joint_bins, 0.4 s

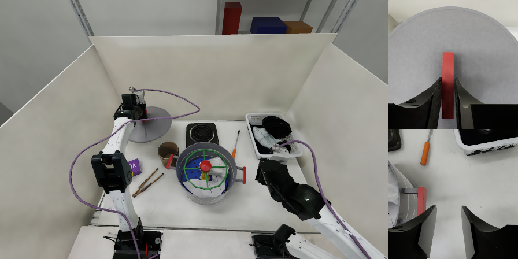R joints 37 49 52 -44 38 29, 242 -240 239, 84 -14 -52, -17 -99 -1, 35. L joints 6 119 115 -29 2 3, 577 362 245, 83 4 -55, 4 -100 -1, 15. Camera -75 35 873, 65 4 -76, 3 -100 -2

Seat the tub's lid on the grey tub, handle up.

128 128 128 127 128 128 102 118 108 110 122 150 143 0
